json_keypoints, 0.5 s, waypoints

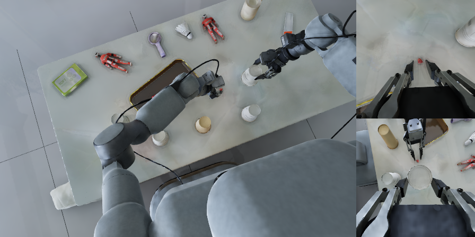R 394 -334 176, 7 41 -91, 99 -17 0, 56. L 413 -214 17, 5 -57 -82, -100 -9 1, 30. Camera 121 85 1156, 19 -6 -98, -32 -95 0
{"right": {"points": [385.6, -383.8, 284.7, 356.9, -327.9, 175.7, 431.5, -340.7, 175.7]}, "left": {"points": [407.3, -145.7, 115.1, 388.1, -216.3, 16.8, 437.8, -211.9, 16.5]}}

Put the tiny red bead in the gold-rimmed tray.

{"right": {"points": [385.7, -383.7, 284.8, 358.5, -328.2, 175.7, 430.2, -340.6, 175.8]}, "left": {"points": [407.5, -148.5, 105.4, 390.5, -218.5, 6.8, 435.9, -214.8, 6.8]}}
